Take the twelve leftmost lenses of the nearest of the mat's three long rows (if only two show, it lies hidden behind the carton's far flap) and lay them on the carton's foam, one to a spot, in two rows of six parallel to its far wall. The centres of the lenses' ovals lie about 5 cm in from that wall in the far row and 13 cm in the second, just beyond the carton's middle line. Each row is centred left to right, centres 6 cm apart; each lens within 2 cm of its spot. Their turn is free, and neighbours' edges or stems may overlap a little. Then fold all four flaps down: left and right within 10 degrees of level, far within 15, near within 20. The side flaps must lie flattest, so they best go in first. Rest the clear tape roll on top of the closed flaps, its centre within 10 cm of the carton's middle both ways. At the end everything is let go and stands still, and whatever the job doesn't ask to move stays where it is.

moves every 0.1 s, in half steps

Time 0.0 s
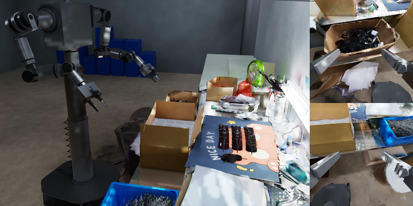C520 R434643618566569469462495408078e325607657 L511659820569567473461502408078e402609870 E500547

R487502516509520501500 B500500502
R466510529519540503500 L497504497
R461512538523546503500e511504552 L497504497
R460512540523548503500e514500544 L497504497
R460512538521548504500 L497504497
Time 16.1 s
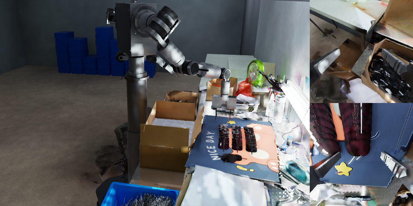C520 R614683671501600500402501520074e557591645 L551659866569566529536503407078e438609825 E500547

hold
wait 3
R503518503499500502500
R509536506
R507532505
R503526503
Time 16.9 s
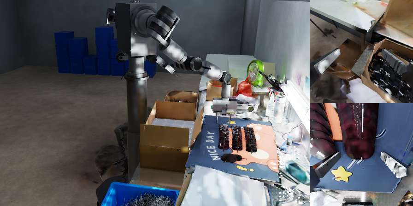C520 R615689672500600500402500520074e561586649 L551659866569567529536503407078e438609825 E500547

R504516501
R502508501
R502504501
hold
hold
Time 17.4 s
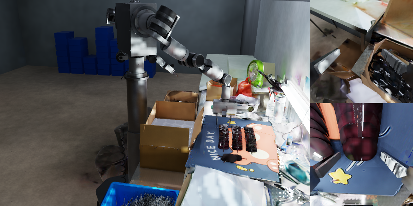C520 R615691672500600500402500521074e564582651 L551659866569567529536503407078e438609825 E500547

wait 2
R500502500
R500504500
hold
R501500503
R499504502
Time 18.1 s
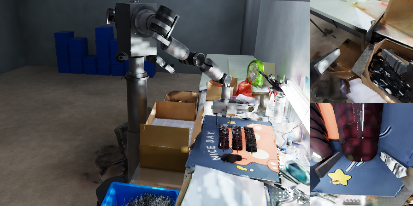C520 R615692672500600500402500520074e565581652 L551659866569567529536503407078e438609825 E500547

hold
R500502500
R502504501
hold
hold
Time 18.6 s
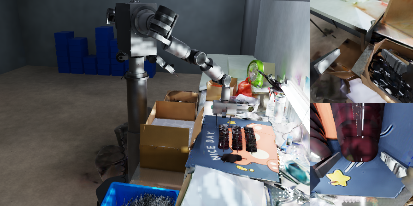C520 R615692673500600500402500520074e567579653 L551659866569567529536503407078e438609825 E500547

R500504500e500506496
Re498508495
R500502500
hold
R500500500
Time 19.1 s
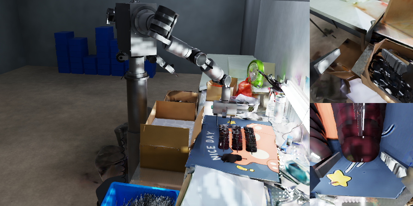C520 R615693673500600500402500520074e568579652 L551659866569567529536503407078e438609825 E500547

hold
hold
hold
R500498500500500500473
R500496500500500500473
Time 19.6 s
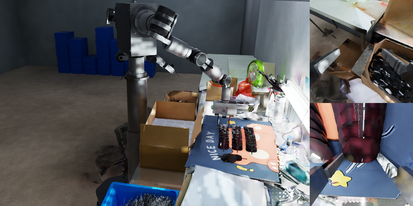C520 R615693672500600500402500520057e567581652 L551659866569567529536503407078e438609825 E500547

R497470503501500498490e441564481
R494442504501500498490e423582471
R483428504500500500490e441558474
R485436505
R493466501
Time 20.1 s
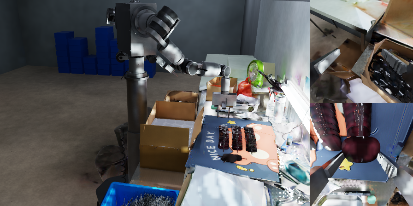C520 R614678674501600500402501520057e555592648 L551659866569566529536503407078e438609825 E500547

R500492500
hold
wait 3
R483474504
R467448508
R439432512
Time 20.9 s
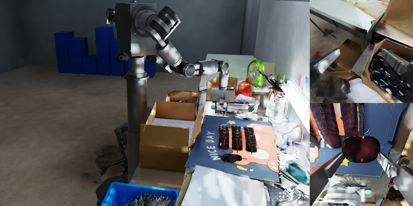C520 R609670675501600500402501520057e550595647 L551659866569566529536503407078e438609825 E500547

R418420517
R399438522e430532491
R383460522e425530487
R380488525
R377512526
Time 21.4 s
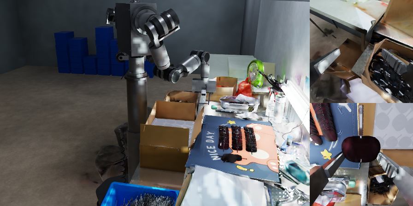C520 R580659681501600500402501521057e529603646 L551659866569566529536503407078e438609825 E500547

R390542521
R405568518501500503490e435514463
R428590512e461512452
R452604507
R468592504
